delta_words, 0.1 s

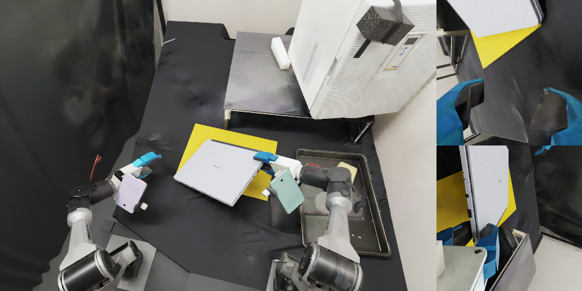R 147 803 442, -65 56 52, -48 -83 29, 16. L -238 883 475, 51 58 64, -44 81 -38, 59. Camera 969, 1 85 53, 100 -1 0

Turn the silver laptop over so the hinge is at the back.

R right 24 up 9 away 18 tipaway 3 cw 4 tipright 2 close 15 L right 5 up 2 away 5 tipnear 1 ccw 2 tipright 6 open 1
